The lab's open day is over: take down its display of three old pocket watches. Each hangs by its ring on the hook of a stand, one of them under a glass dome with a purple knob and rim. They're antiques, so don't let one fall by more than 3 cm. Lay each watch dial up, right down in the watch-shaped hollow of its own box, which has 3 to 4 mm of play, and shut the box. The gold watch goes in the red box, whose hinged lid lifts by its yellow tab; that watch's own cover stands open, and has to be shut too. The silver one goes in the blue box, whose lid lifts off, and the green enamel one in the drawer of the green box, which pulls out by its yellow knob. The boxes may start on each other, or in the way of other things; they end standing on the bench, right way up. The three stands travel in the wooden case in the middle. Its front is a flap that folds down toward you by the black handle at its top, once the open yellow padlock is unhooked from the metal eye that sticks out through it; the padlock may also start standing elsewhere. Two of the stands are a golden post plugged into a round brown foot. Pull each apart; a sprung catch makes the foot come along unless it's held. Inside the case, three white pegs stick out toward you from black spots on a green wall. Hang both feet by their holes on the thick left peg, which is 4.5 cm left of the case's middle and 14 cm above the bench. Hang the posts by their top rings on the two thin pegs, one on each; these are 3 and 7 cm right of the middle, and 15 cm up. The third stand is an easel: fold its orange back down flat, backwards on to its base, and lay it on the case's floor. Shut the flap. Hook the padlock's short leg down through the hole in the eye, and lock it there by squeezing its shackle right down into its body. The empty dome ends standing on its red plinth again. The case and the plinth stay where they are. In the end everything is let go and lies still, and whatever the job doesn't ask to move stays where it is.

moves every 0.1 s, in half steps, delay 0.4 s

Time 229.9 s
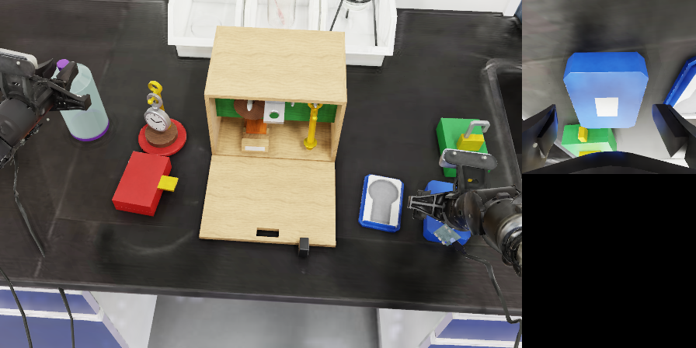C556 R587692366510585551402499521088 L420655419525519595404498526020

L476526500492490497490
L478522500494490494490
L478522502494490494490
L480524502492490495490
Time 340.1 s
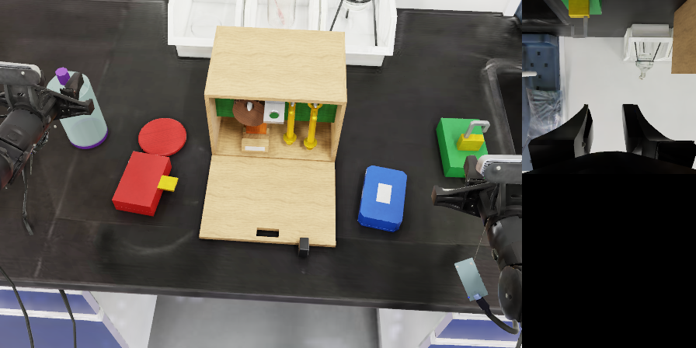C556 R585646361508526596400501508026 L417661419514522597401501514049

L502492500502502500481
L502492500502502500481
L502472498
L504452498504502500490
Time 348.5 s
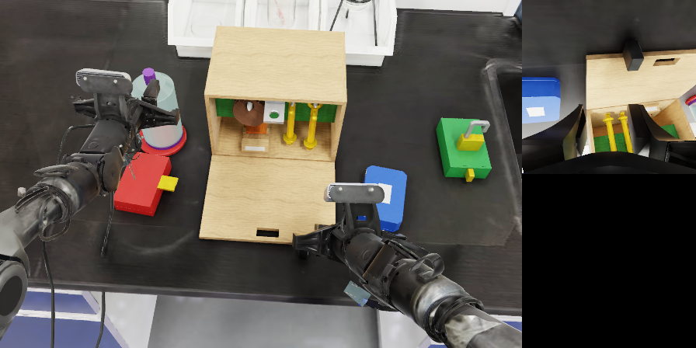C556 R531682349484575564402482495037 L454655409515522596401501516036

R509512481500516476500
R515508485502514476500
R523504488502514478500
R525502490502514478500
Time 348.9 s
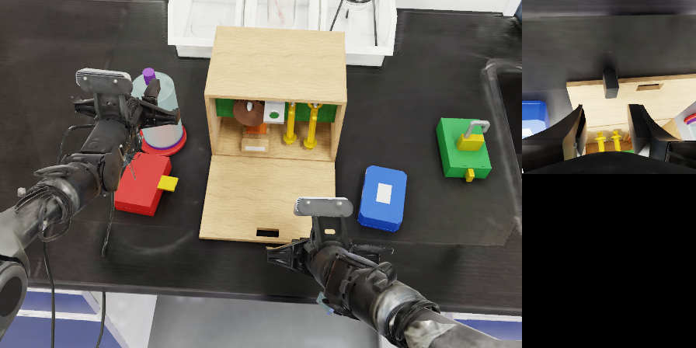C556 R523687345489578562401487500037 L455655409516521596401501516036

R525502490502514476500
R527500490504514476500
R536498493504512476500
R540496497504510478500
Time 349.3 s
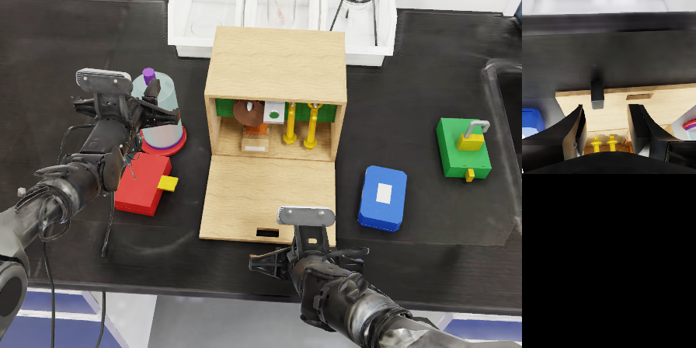C556 R519688343492578562401488502037 L455655409516521596401501516036

R544492501502508480500
R544492499502508480500
R544492499502508480500
R544492499502510480500
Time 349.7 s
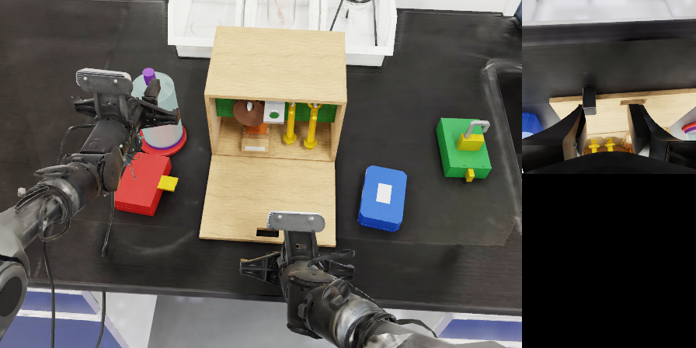C556 R517689342495578562401490504037 L455655409516521596401501516036

R540492499503508482500
R534494499503506486500
R524494498501506490500
R516496497502504494500
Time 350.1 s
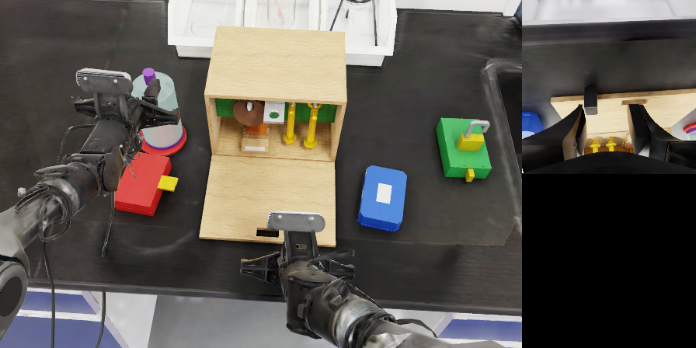C556 R519689342497578562400493505037 L455655409516521596401501516036

R512498497
R506500498
R504502498
hold
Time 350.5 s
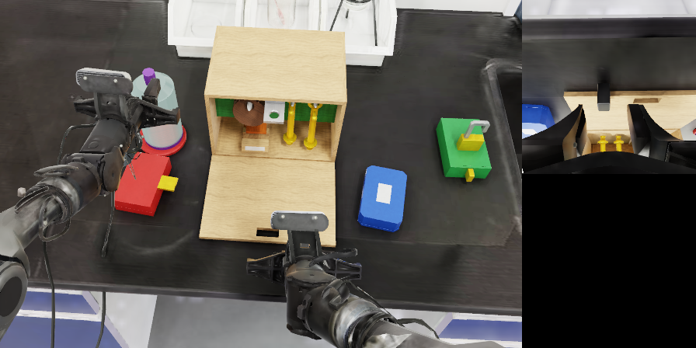C556 R522689343503577563400499507037 L455655409516521596401501516036

hold
hold
hold
R501514514
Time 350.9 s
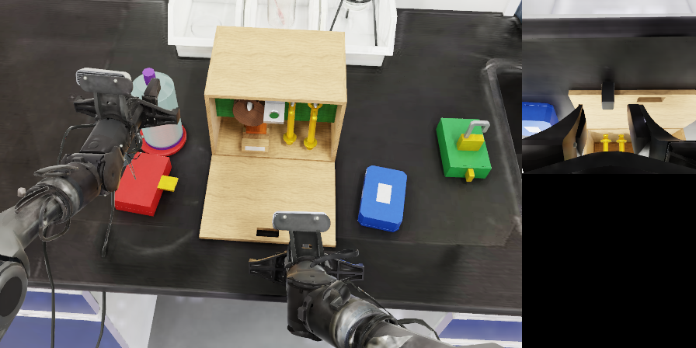C556 R522688342504577563400499507037 L455655409516521596401501516036

R502528528
R501542540
R500552546
R495542540
R495532535
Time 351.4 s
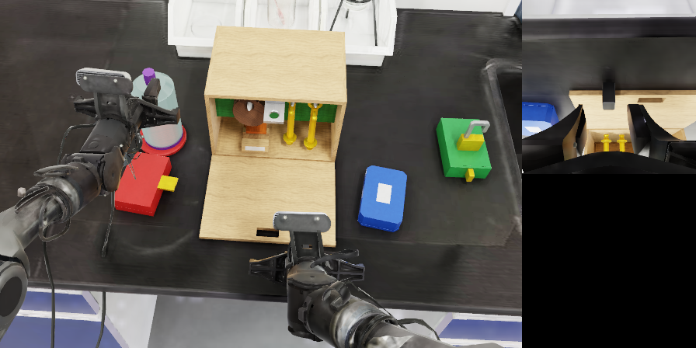C556 R523689343505577564400500507037 L455655409516521596401501516036

R494518523
R495508516
R495504510
R495502510
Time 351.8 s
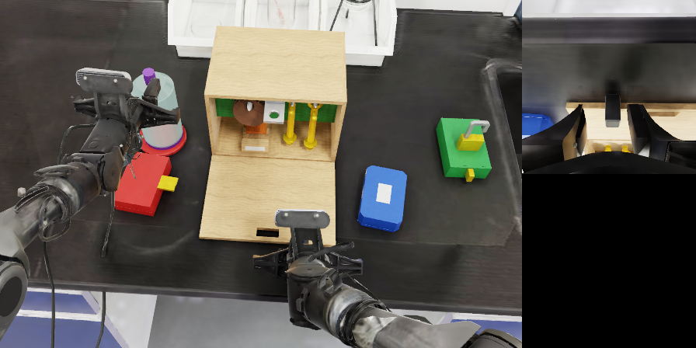C556 R524697348505577563400501507037 L455655409516521596401501516036

R495502508500502502494
R495502508500502502494
R496502506500500502489
R500502502500500502489
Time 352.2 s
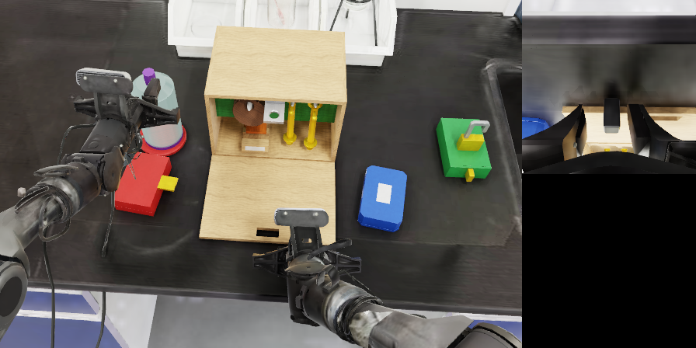C556 R524698349505577563400501507037 L455655409516521596401501516036

R500500500500500502489
R500500500500500500489
R500500500500500500490
R500500500500500500492
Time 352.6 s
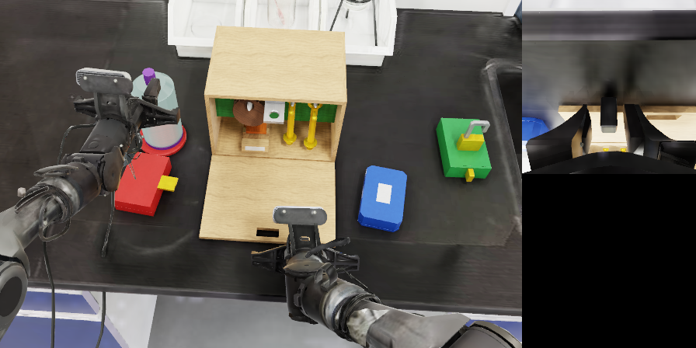C556 R523698350504577564400500507024 L455655409516521596401501516036

R502500500500500500492
R502500500500500500495
R500500500500500500495
R502482502504500498504
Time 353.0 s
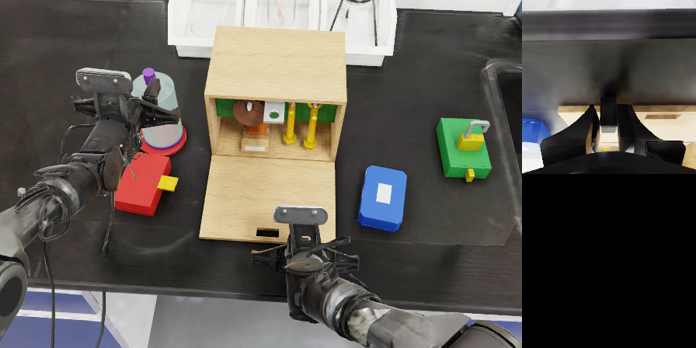C556 R523698350504577564400499507015 L455655409516521596401501516036

R502462504508500497500
R503444508512500497500
R503424512516502499500
R506400520522502498500
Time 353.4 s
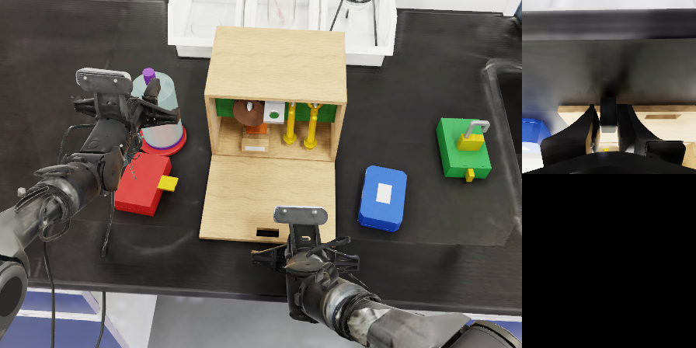C556 R523698350504577564400499507015 L455655409516521596401501516036

R506382528526502498500
R507374538528502498500
R508368548530502498500
R509366560532502498500
R509366567532502498500
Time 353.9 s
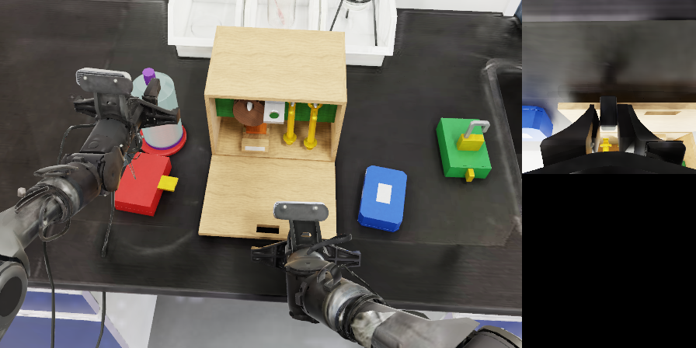C556 R523691351504574567400499507015 L455655409516521596401501516036

R510368577534500499500
R511374585534500499500
R511384589534498499500
R509396594534498499500
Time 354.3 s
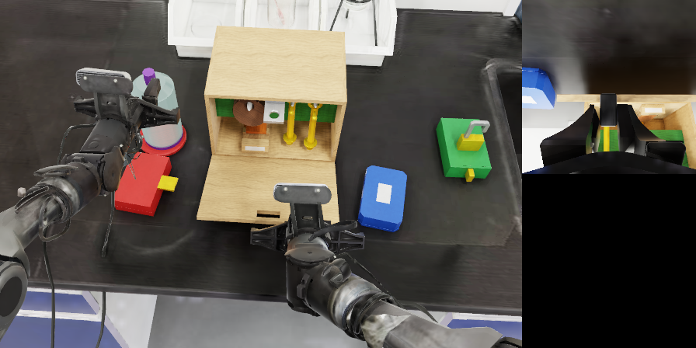C556 R523680356506568573400500508015 L455655409516521596401501516036

R507410594532500500500
R507422594530500500500
R505444566522500500500
R505454566520498500500
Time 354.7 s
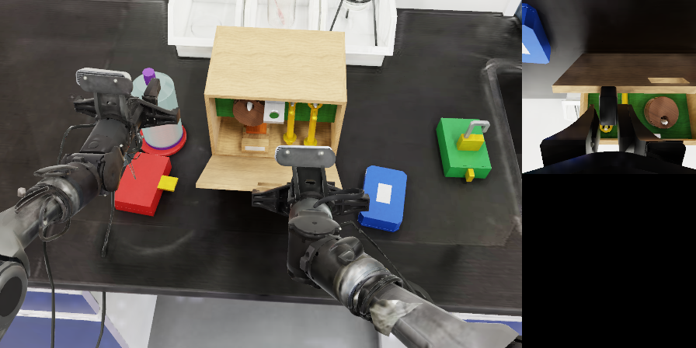C556 R524664369506556583400500507015 L455655409516521596401501516036

R508454574522500500500
R507454588524500500500
R509460586524500500500
R505470566518498501500
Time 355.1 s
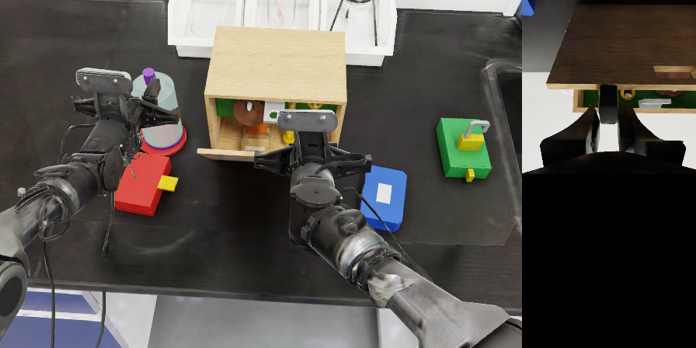C556 R525657380507546588400501508015 L455655409516521596401501516036

R504480554516498503500
R504484546514500503500
R503488542512500503500
R502490532508500503500
